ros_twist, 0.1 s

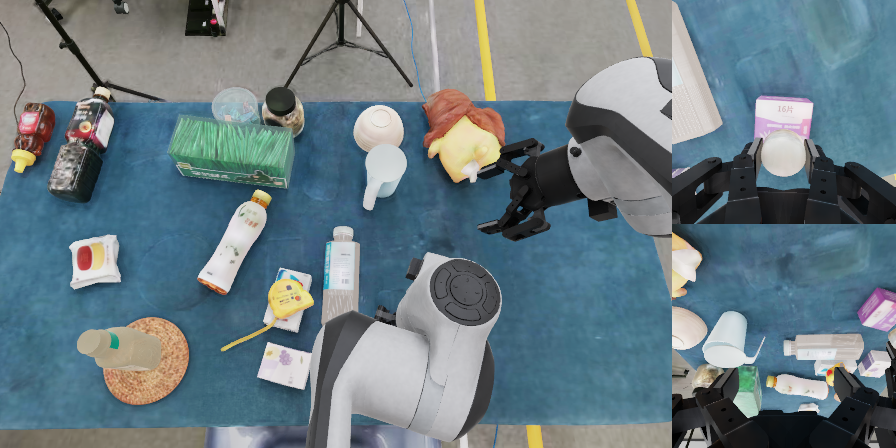R 525 -253 233, 4 57 -82, -100 2 -3, 85. L 325 -158 111, 0 0 -100, -29 -96 0, 36. Camera 223 -39 846, 37 2 -93, 8 -100 1

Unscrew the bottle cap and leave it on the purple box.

right_twist: {linear: {x: 0.000, y: 0.000, z: 0.000}, angular: {x: 0.00, y: 0.00, z: 0.00}}
right_gripper: {position: 0.085}
left_twist: {linear: {x: 0.001, y: 0.000, z: -0.023}, angular: {x: 0.00, y: 0.00, z: 0.00}}
left_gripper: {position: 0.000}
